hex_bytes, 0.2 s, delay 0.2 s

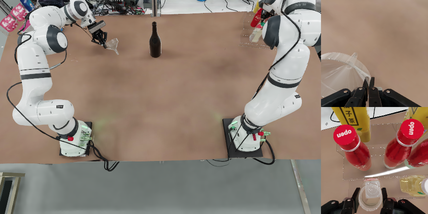R 706 940 999, 7 94 33, 98 0 -20, 42. L -413 1092 915, 37 80 -46, -70 -8 -71, 5. Camera 1158, 0 93 37, 100 1 0

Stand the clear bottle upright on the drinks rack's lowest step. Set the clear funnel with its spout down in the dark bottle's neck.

800800800800800800FB78298087C3800800800FFC
